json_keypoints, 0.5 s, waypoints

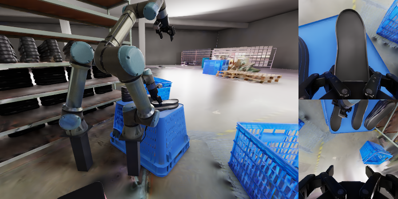R 254 -461 1052, 65 -23 -72, 52 83 20, 87. L 231 -407 532, 21 -32 -92, -84 -55 0, 84. Camera -783 -431 920, 94 10 -32, 10 -99 -1
{"right": {"points": [175.3, -432.6, 1138.4, 225.8, -505.2, 1041.2, 281.7, -416.0, 1063.0]}, "left": {"points": [205.1, -368.8, 642.6, 187.3, -436.0, 531.8, 274.2, -379.0, 532.0]}}

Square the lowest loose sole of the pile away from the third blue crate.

{"right": {"points": [175.2, -432.6, 1138.7, 225.7, -505.2, 1041.3, 281.7, -416.0, 1063.2]}, "left": {"points": [197.2, -364.8, 625.1, 178.0, -432.8, 514.2, 268.4, -374.4, 514.9]}}
